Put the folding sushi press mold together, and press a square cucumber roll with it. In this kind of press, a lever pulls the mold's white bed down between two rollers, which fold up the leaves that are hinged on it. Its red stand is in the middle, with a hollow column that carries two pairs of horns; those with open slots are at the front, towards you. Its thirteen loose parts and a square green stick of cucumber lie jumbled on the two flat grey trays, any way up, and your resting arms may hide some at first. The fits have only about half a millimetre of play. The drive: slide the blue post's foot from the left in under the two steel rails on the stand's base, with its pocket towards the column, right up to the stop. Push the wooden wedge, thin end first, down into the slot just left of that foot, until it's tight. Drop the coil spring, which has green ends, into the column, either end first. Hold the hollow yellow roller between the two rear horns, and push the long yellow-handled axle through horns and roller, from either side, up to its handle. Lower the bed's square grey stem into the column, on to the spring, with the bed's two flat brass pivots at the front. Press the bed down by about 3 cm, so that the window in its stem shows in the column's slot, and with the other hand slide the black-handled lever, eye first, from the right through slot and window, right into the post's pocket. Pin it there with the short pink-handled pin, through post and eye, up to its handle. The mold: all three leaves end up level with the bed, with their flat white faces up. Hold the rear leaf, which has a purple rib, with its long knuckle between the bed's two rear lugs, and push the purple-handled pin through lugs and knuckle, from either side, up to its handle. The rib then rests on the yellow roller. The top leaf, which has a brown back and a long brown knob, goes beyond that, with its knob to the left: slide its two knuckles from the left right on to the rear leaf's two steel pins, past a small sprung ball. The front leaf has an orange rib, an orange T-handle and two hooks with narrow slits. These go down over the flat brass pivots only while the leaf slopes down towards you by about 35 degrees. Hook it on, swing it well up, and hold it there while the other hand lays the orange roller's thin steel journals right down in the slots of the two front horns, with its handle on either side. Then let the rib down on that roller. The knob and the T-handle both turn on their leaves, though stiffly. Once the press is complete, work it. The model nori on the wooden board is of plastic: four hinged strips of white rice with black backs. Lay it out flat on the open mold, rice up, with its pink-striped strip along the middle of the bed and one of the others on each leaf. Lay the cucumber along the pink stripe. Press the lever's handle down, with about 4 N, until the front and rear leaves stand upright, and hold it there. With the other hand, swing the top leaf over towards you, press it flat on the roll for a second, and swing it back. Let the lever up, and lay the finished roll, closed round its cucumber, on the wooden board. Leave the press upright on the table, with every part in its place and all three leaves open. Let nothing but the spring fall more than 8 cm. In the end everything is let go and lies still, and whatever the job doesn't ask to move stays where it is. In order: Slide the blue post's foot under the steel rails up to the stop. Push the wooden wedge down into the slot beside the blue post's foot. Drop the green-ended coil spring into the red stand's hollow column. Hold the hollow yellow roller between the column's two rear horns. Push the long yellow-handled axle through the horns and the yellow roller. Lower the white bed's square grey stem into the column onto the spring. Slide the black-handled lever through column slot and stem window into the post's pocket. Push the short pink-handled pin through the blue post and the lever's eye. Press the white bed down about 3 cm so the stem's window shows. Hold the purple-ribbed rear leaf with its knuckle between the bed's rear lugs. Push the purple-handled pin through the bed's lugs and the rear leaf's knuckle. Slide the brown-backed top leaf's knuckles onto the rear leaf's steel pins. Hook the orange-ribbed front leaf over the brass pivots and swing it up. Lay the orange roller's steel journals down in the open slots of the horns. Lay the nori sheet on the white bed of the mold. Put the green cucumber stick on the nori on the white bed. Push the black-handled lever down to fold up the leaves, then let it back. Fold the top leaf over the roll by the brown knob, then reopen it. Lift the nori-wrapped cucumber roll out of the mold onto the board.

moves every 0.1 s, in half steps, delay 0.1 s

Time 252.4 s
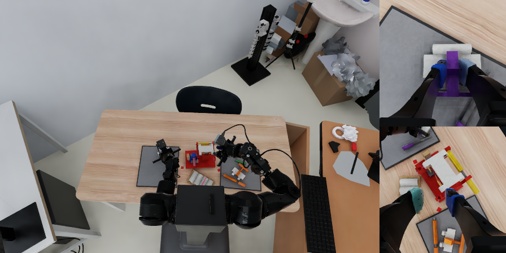C562 R528748350443575535553501585025e590716290 L459799371468572562589500546014e468746288

L498454504
L501482504
hold
hold
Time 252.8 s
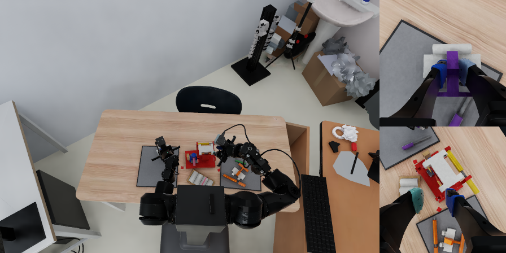C562 R528748350443575535553501585025e590716290 L458792371468570563589500546014e465746286

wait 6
R500504493514494503500 L519484489497506485490
R500508486529488504500 L542472476495514472490
R499516474531486503500 L550460473498516465490
R495514475531486506500 L547458473497514463490
